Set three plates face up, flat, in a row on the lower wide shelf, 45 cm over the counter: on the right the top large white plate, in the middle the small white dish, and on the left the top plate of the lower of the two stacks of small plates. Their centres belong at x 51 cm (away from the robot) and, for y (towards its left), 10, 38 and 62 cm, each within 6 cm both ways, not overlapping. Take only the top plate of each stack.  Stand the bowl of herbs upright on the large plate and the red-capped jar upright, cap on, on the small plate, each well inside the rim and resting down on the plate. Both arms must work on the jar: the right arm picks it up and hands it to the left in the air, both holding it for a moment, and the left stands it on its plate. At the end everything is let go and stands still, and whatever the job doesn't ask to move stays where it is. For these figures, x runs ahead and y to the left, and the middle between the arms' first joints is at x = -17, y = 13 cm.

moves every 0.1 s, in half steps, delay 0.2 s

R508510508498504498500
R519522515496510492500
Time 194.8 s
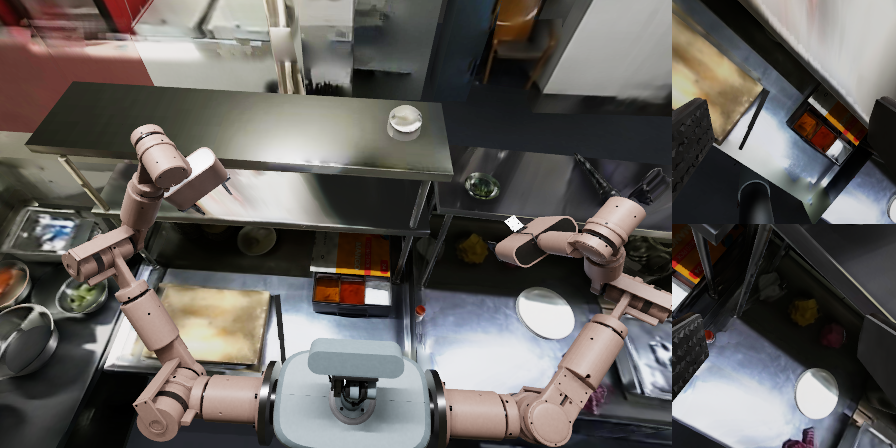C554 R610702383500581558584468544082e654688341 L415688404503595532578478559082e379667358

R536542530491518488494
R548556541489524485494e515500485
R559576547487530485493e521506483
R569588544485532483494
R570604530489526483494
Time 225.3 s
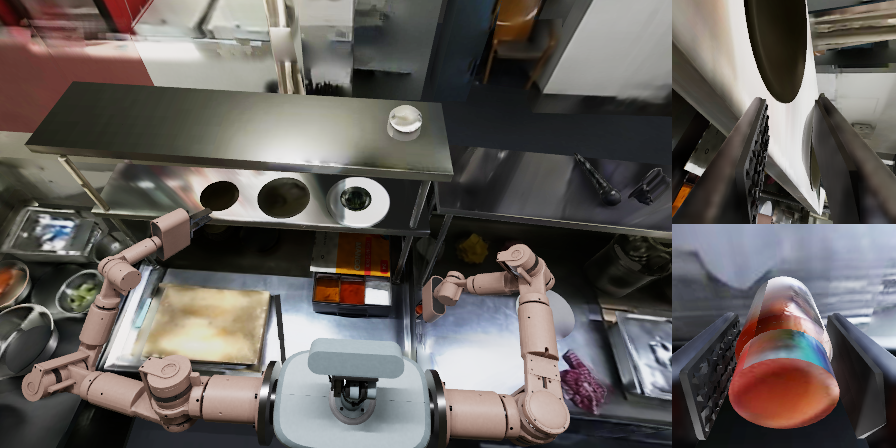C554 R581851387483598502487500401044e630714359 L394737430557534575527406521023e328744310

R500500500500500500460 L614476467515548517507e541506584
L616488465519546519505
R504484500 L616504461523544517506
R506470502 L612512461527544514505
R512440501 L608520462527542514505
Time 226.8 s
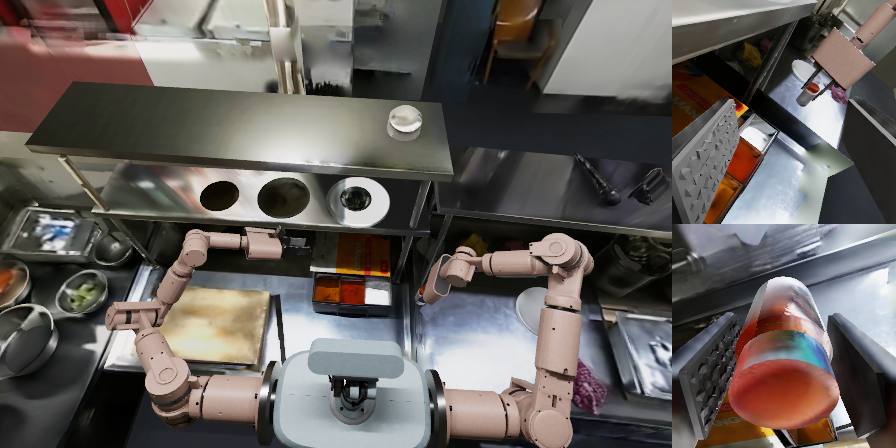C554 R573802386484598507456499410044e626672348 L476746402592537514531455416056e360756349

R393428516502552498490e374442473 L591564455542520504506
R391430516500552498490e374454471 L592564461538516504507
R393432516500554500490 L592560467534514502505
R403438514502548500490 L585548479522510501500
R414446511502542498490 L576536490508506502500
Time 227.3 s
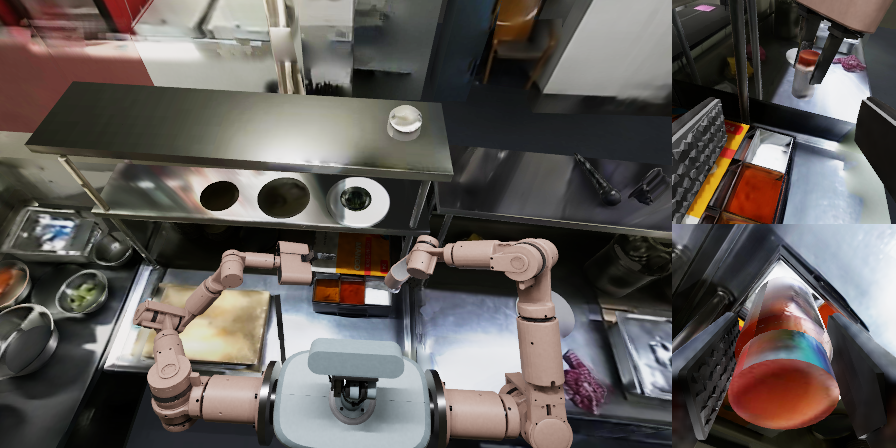C554 R546784390490599514417499444044e598659344 L499762392592536512515492401069e373768349

R438464508500528498490e454508495 L554522499e554522503
R456476505500518500490e480514507 L538512502e546520497
R480490501500510500490 L520506501
R494498500 L508500498
hold
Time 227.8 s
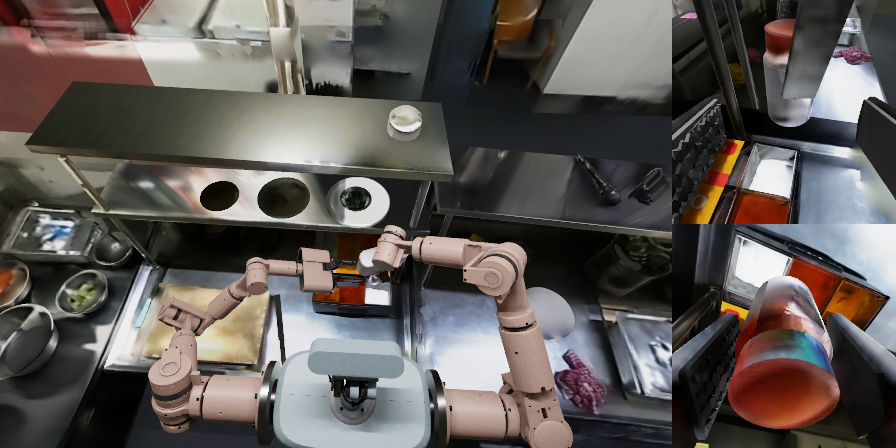C554 R529773392494599516404499471044e583658340 L514769390593536510511500401069e386774349

hold
hold
L510504501
L520510503
L540518504
L554524505
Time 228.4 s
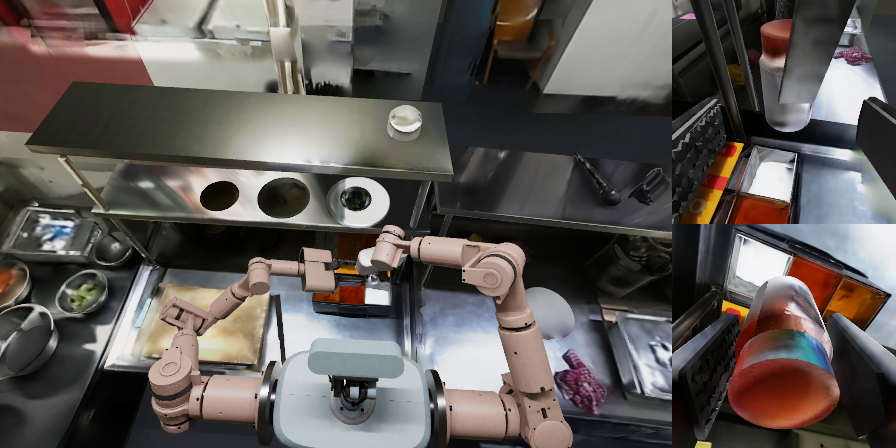C554 R529773392495598517404500472044e582658340 L516770391593536510511500401069e388775350

L556524503500500498493
L554522503500500498493e550514497
L540516502500500500495
L528508500
L514502499
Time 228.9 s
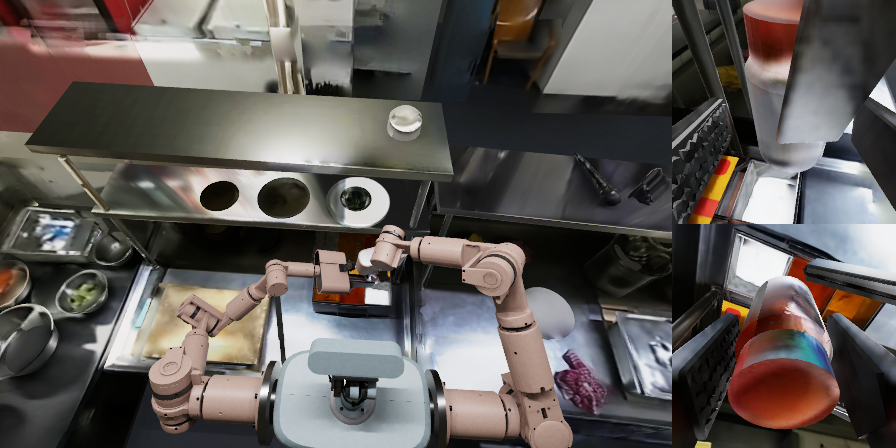C554 R529773392495598517404500472044e582658340 L528776392593536511512500401064e398777350

L508502500
L504500500500500500460
L502500500500500500460
L500500500500500500460
L500500500500500500460
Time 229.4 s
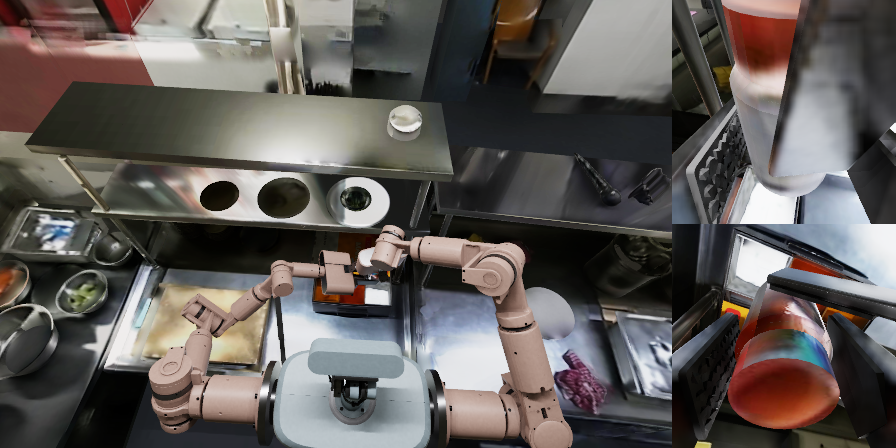C554 R529773392495599516404500472044e582658340 L531777392593536511512500401045e401778350

L500500500500500500460
hold
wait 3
R500500500500500500516
R500500500500500500516
R500500500500500500511
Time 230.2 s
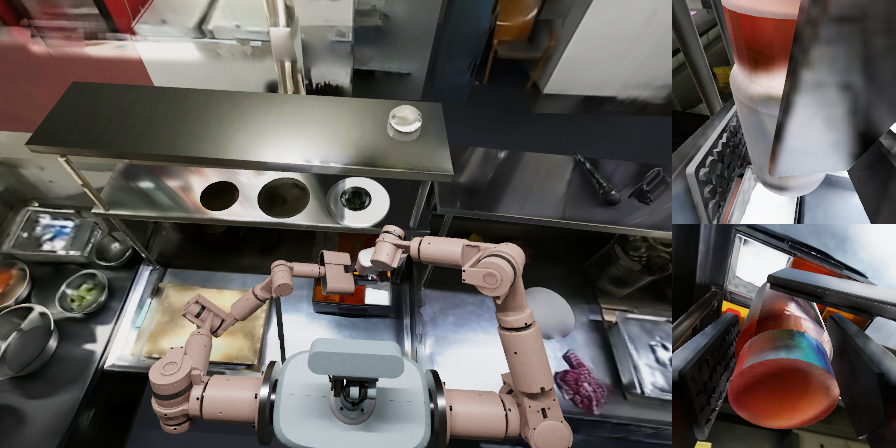C554 R529773392495599516404500472046e582658340 L531777392593536511512500401045e401778350

hold
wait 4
R502482498
R502466498
R502434496
R502408492e533474484
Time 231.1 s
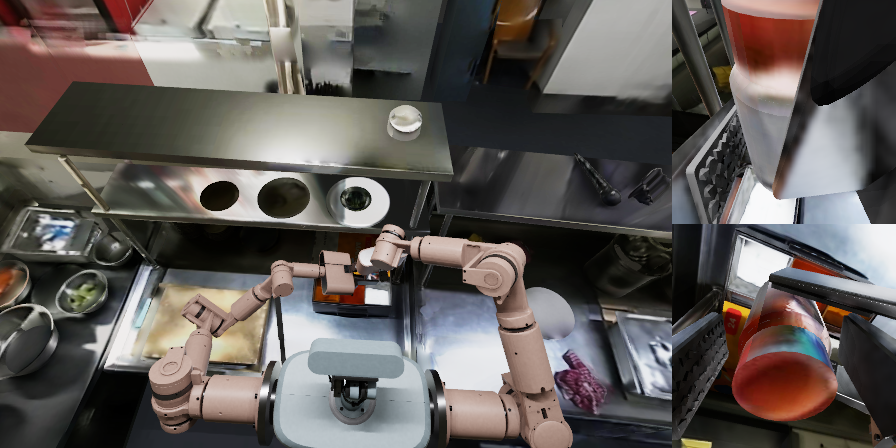C554 R529771392495599516404500472060e583657339 L531777392593536511512500401045e401778350

R513384489502504502500e543466473 L486500497
R525374486502506502500 L470498496
R563398482504516502500 L440496496
R597428476504524502500 L420494495
R609458476504526500500 L410460509500502500490
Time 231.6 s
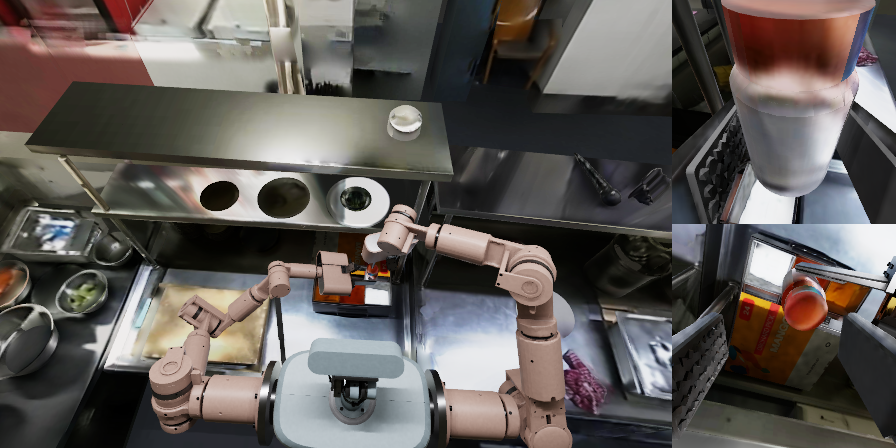C554 R534746389495598517403500475060e591648332 L527776391593536511511500401045e397777349

R603476478504526500500 L411428521
R573486484504518502500 L422404535500502500490
R551492489502512502500 L432396540
R524496495500506500500 L429398546502498500490e472444534
R508498500 L419408551502494500490
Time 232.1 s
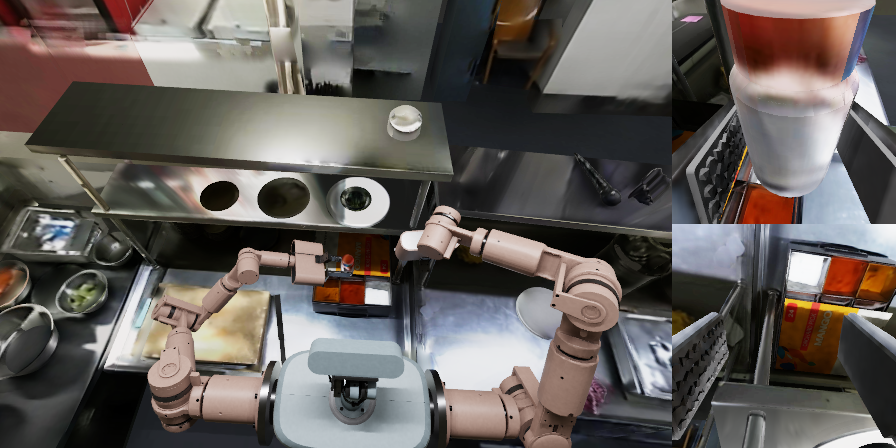C554 R557737384499598521400500495060e607639320 L506761395593536508509499400045e382769352

L411420553502488500490
L405428554502484500490
L399436556500482500490
L397442558500482500490
L395448558500480500490
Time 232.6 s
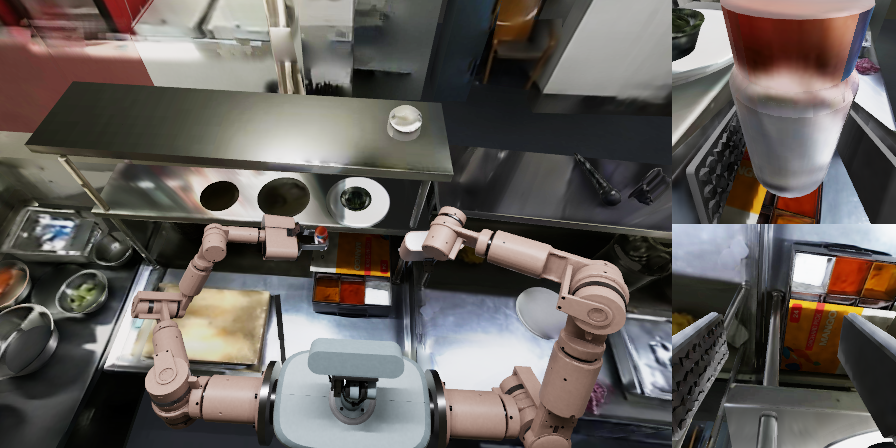C554 R559737383499598521400500497060e608638319 L485740408592536516518500402045e372757356

L393452556500478500490
L389458559502478500490
L387462561502480500490
L387472563500480500490
L387476563500478500490
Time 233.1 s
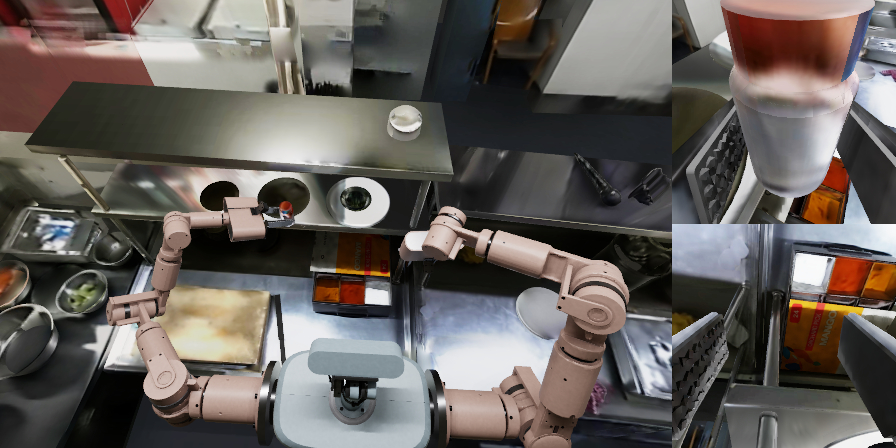C554 R559737383499598521400500497060e608638319 L457728423587536533535500406045e360748354

L385486563500478500490
L385492563500480500490
L387500561500480500490
L387506563500480498490
L391512560500480498490
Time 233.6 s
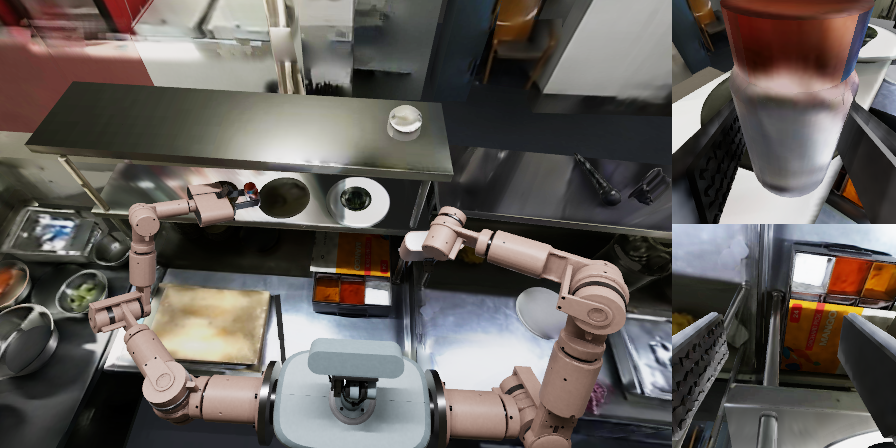C554 R559737383499598521400500497060e608638319 L428724439580536548551500414045e353743350

L397514556498482500490
L407518552498484500490
L415520547500486500490
L444532531500490500490
L467538518500494498490
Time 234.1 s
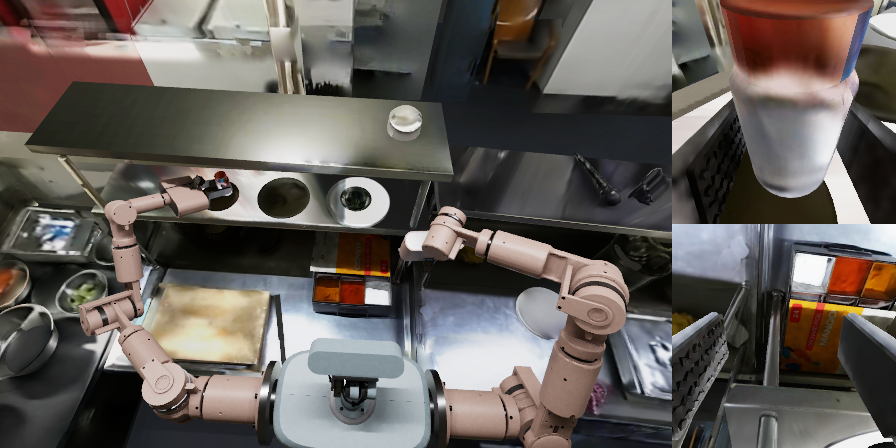C554 R559737383499598521400500497060e608638319 L402728454572536560564500423045e350741349

L486542507
L496544502
L500534500
L500522500
L500510500
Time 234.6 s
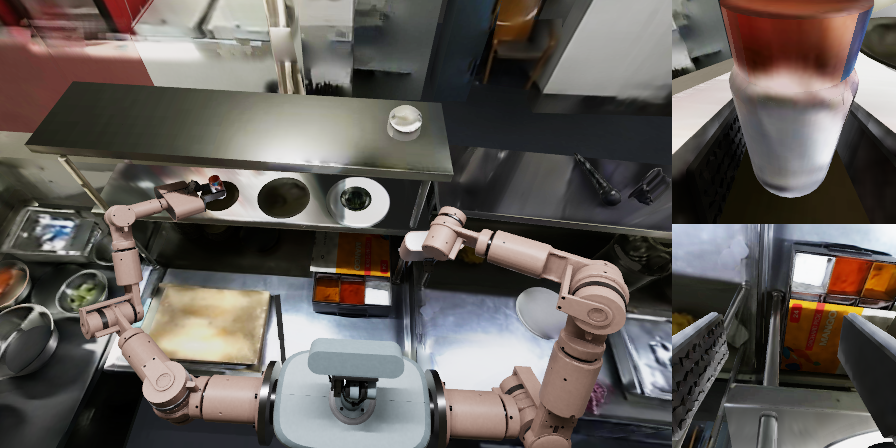C554 R559737383499598521400500497060e608638319 L395738458569536563567500426045e349743347

hold
hold
hold
L500500500500500500520
L500500500500500500520
L500500498500500500514
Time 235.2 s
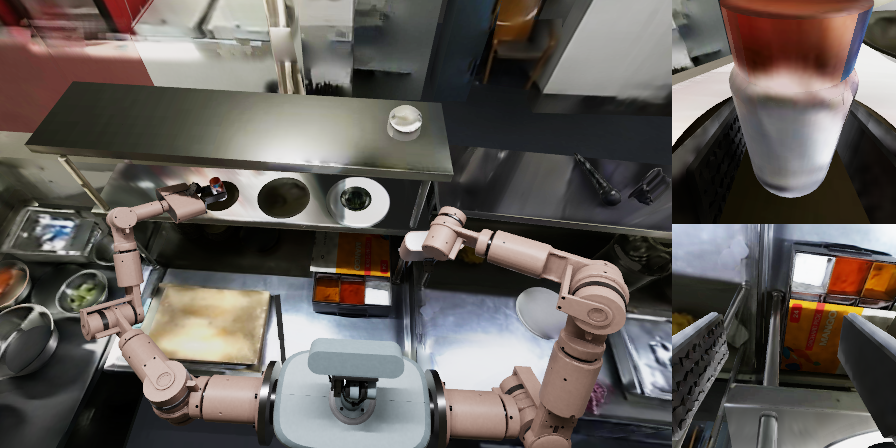C554 R559737383499598521400500497060e608638319 L395740458569536563567500426050e349745346

hold
hold
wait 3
L492496492
L483494485
L466488470
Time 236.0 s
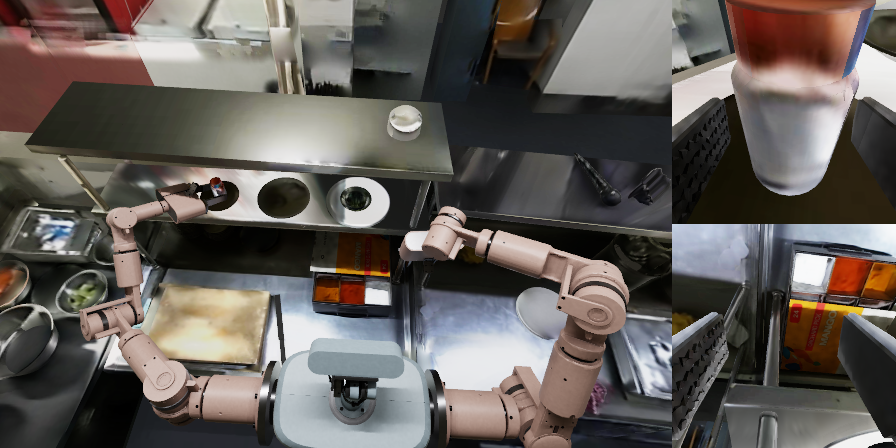C554 R559737383499598521400500497060e608638319 L395740458569536563567500426065e348744345

L454482459
L437476446
L428472436
L435474444
L443478451
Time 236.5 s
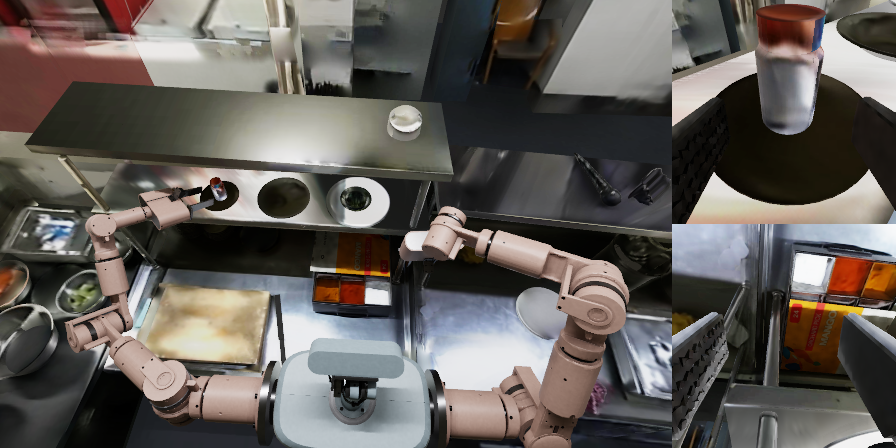C554 R559737383499598521400500497060e608638319 L384735447569536563567500426065e342743339

L458484466
L473488478
L487494489
L496498496
hold
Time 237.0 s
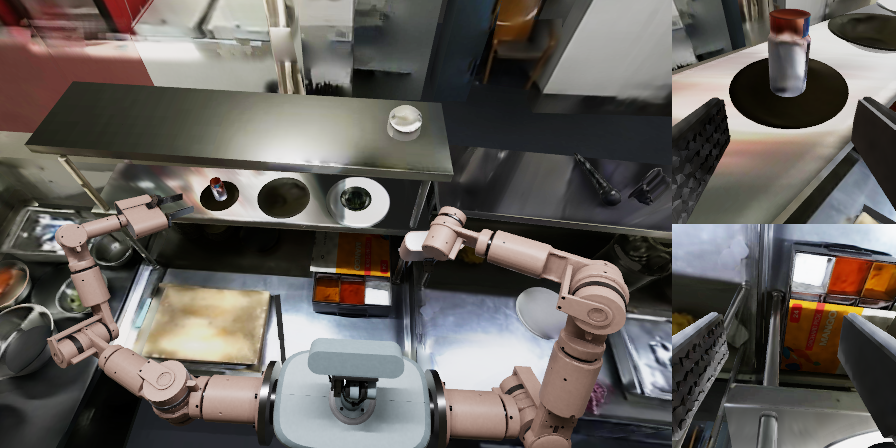C554 R559737383499598521400500497060e608638319 L373731438569536563567500426065e337741332

hold
hold
hold
hold
hold
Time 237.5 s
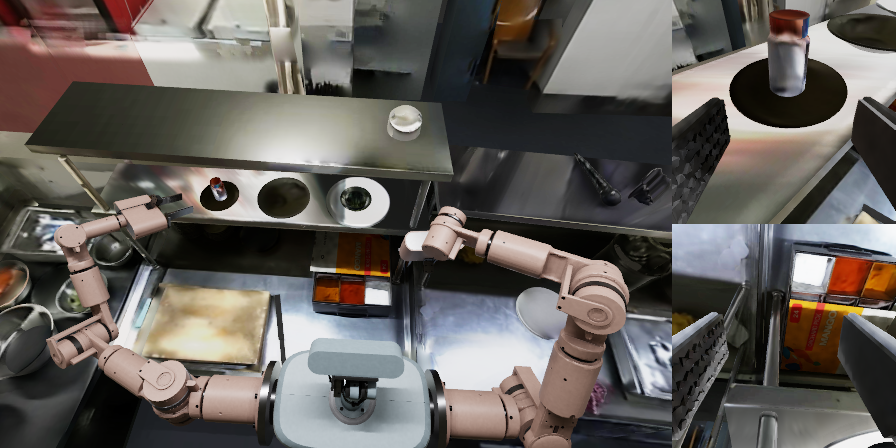C554 R559737383499598521400500497060e608638319 L373731437569536563567500426065e336741332

hold
hold
hold
hold
hold
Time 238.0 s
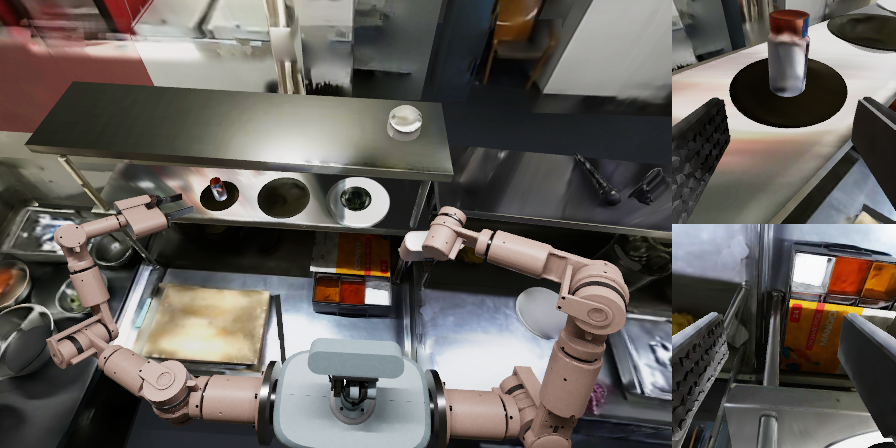C554 R559737383499598521400500497060e608638319 L373731437569536563567500426065e336741332

hold
hold
hold
hold
hold
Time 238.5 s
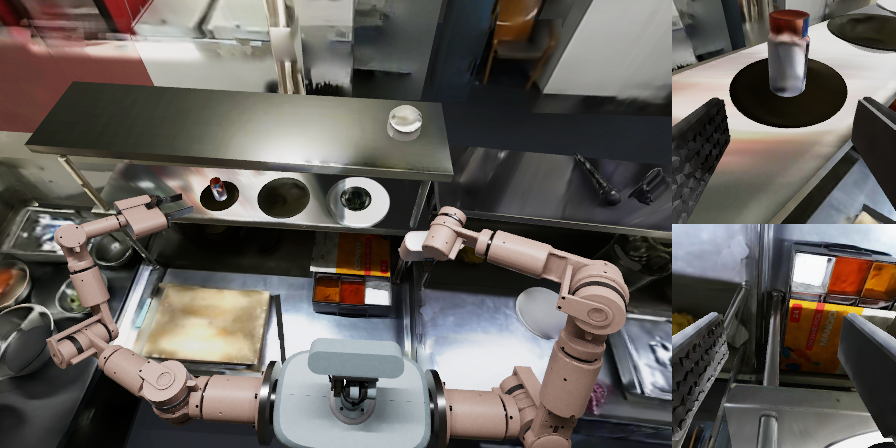C554 R559737383499598521400500497060e608638319 L373731437569536563567500426065e336741332

done
